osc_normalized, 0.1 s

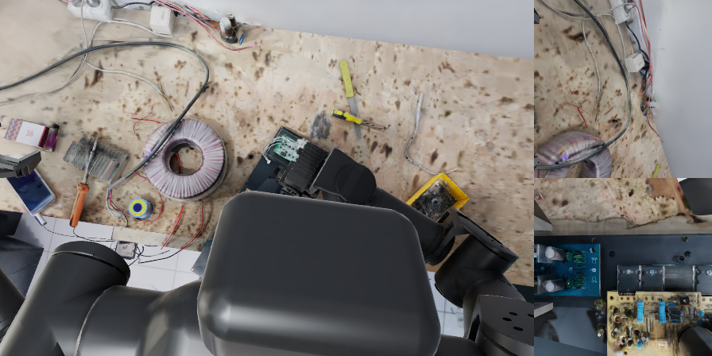R 262 -19 38, 0 0 -100, 38 93 0, 65. L 256 541 242, 70 -40 -59, -50 -87 0, 107. Camera 114 34 922, 18 3 -98, 14 -99 0

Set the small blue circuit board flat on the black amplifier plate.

[-0.003, -0.001, 0.032, -0.004, 0.000, 0.001, -0.35, 0.000, 0.000, 0.000, 0.000, 0.000, 0.000, -1.00]
